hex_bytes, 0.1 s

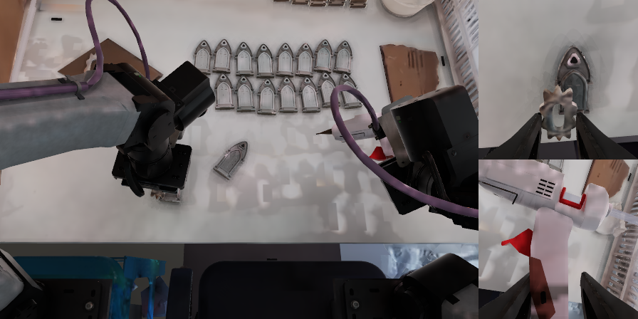R 271 522 200, 20 86 47, 85 -38 35, 41. L -99 618 201, -2 100 -4, 99 1 -15, 30. Camera 663, 5 93 37, 100 -5 0

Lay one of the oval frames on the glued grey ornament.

800800800800800800FFF8048057F87FE808805FFF
